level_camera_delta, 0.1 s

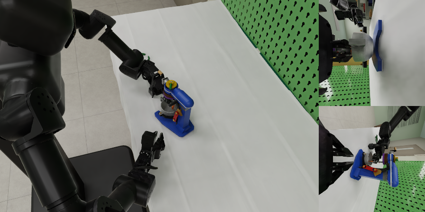R -3 975 592, 31 32 89, 94 0 -33, 15. L 68 948 765, 57 19 -80, 82 0 58, 17. Camera 1050, 0 79 61, 100 0 0

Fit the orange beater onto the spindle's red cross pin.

R500500500500500500501 L504499497500500500487
